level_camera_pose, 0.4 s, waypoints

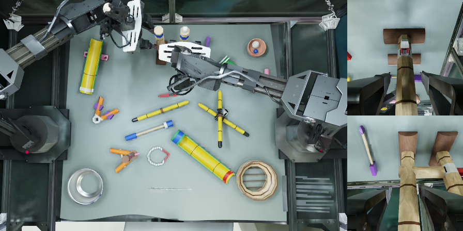R 40 746 290, 5 86 50, -100 1 8, 41. L -61 728 302, 47 88 -1, 7 -2 100, 40. Camera 854, 0 100 7, 100 0 0
R510686323505586550400501508041 L485682326547588499507498600040

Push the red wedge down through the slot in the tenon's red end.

R508678316502589546401496513042 L482675325547588498509498600040
